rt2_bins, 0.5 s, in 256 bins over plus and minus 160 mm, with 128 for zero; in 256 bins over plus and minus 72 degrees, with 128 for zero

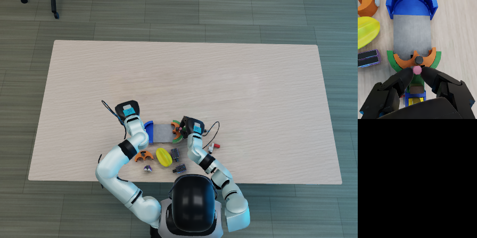R 355 38 95, 8 50 -86, 99 2 11, 12, tips -10 73 124, -9 92 122, -47 42 56. L 352 236 256, -1 1 -100, 98 20 0, 0, tips 8 77 122, 7 83 124, 46 40 54. Camera 59 57 1200, 30 0 -95, 3 -100 1

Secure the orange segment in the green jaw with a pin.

0 129 129 129 128 128 128 180 128 126 129 128 129 128 128 128 128 119 127 115 127 128 128 160 129 121 130 129 133 130 128 128 128
